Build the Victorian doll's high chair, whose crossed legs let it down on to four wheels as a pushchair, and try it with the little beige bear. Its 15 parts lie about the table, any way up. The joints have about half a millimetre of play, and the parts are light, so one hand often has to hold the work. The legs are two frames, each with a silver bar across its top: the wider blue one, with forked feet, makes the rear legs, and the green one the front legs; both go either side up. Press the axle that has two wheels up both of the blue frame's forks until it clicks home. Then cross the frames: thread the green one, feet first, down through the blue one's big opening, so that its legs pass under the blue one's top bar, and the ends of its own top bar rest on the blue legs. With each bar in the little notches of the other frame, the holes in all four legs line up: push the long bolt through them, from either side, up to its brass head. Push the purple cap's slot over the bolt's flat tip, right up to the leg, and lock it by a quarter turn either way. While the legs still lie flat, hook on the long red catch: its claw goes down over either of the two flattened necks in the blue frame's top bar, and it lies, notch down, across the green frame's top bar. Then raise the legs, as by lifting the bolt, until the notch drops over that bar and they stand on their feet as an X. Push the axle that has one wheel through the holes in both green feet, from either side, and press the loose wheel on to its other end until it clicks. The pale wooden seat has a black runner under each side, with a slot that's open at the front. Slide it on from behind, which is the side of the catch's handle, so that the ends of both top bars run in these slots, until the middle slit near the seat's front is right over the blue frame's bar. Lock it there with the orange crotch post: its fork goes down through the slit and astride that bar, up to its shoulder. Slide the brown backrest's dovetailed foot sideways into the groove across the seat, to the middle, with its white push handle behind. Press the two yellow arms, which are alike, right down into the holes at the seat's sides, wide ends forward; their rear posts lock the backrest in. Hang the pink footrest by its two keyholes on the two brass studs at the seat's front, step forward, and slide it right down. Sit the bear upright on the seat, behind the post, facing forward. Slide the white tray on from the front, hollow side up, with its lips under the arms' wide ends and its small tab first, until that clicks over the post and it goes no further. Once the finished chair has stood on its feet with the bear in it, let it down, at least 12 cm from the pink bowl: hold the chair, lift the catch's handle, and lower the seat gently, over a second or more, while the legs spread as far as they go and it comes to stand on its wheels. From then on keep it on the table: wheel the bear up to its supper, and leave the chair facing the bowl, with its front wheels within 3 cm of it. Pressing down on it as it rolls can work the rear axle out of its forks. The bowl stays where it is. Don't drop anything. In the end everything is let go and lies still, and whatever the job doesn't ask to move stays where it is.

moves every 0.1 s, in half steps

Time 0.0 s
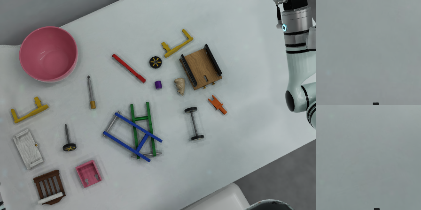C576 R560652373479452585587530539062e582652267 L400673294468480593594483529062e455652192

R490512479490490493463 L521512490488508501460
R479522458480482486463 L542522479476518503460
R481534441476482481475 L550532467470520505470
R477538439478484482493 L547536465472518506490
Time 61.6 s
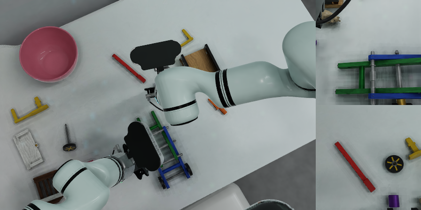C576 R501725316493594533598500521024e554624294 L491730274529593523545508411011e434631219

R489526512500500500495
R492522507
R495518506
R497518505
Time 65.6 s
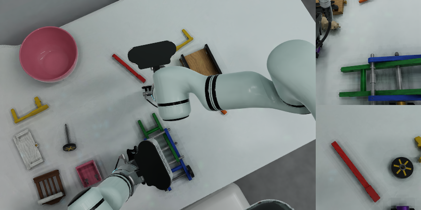C576 R500734319493594533598500521016e551628290 L492730273525591533544520413018e436636211

L492498507467498485500
L491498509467498485500
L493496510467496485500
L494496508465496485500
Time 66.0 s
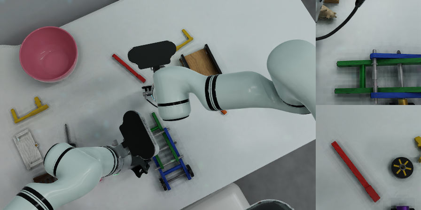C576 R500734319493594533598500521016e551628290 L491730273535593510545493411018e438629224

L501498503464498482500
L502498501464496482500
L504500500478496491500
L506500501492496498500
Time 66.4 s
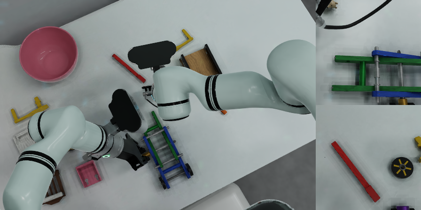C576 R500734319493594533598500521016e551628290 L491730273543590494544473414018e447629233

L503500499500500500482
L496500500500500500482
L496500500500500500489
L495502502500498500489
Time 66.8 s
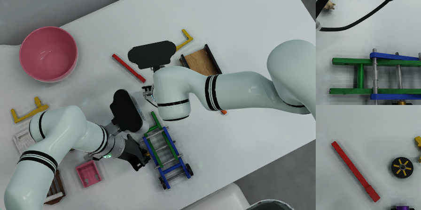C576 R500734319493594533598500521016e551628290 L492730273543590494544473414012e448629233

L499500502500500500489
hold
hold
hold
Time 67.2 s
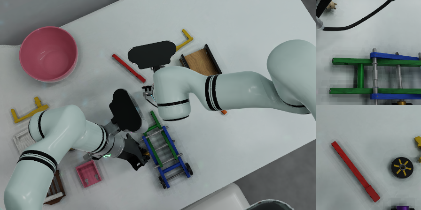C576 R500734319493594533598500521016e551627290 L491730273543590494544473414012e448629233

hold
R500482500
R500464500
R500458500497488501490
R498464499492476503490
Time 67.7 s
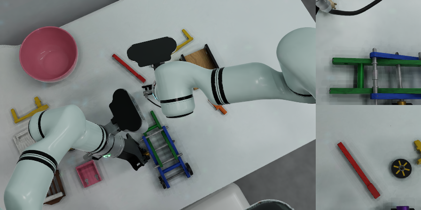C576 R500728318491595531596500527016e554624294 L491730273543590494544473414012e448629233

R506476496489470504490
R508484493490468506490
R511492488489466508490
R514494487489464508490
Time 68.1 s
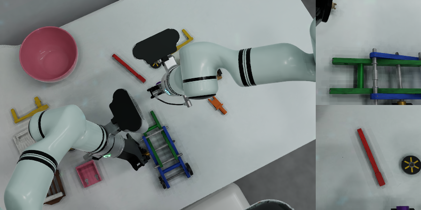C576 R501725316481596520586507551016e564621299 L491730273543590494544473414012e448629233

R516496486492466507490
R514496485494466508490
R516498481495466509490
R518500482495466509490
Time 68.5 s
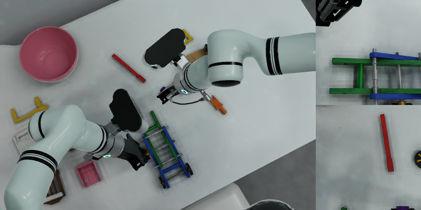C576 R504725312471595509569514571016e574619301 L491730273543590494544473414012e448629233

R520502479497464510490
R517500480499466511490
R518502478501466512490
R518502478504466511490
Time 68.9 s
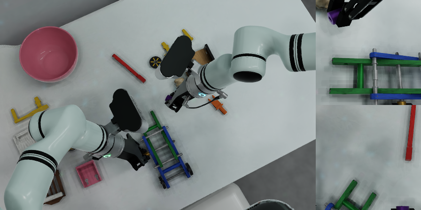C576 R508725307463593500546518587016e583619301 L491730273543590494544473414012e448629233

R522504475508468511490
R520504474510468512490e545512487
R521506472513466509490
R519504476515468510490
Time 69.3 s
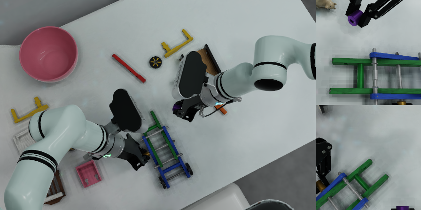C576 R511726302456590498522513597016e591621299 L491730273543590494544473414012e448629233

R516504472520468510490
R520506474521470506490
R517506471524470506490
R515506474527472505490e545538460
